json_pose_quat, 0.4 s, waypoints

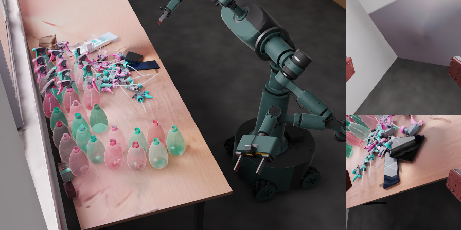R 569 -514 180, 75 31 -58, -15 -78 -61, 86. L 626 730 206, 70 65 -29, 52 -75 -42, 86. Base. Camera 1243 1701 1402, -25 -73 -64, -95 32 0
{"right": {"position": [0.569, -0.514, 0.180], "rotation": [0.267, -0.865, 0.202, -0.373], "gripper": 0.086}, "left": {"position": [0.626, 0.730, 0.206], "rotation": [0.334, -0.796, -0.118, -0.491], "gripper": 0.086}, "base": [0.000, 0.000, 0.000]}

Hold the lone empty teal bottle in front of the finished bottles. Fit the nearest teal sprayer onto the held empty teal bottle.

{"right": {"rotation": [0.267, -0.865, 0.202, -0.374]}, "base": [0.006, 0.000, 0.000]}
